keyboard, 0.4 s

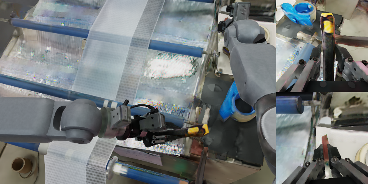R 243 783 638, 8 68 73, 99 0 -11, 12. L 25 704 188, 78 63 5, 6 1 -100, 27. Camera 822, -12 90 42, 99 13 0

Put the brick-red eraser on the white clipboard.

R> d3 f19 w6 x12 L> d57 f11 s7 j1 x27
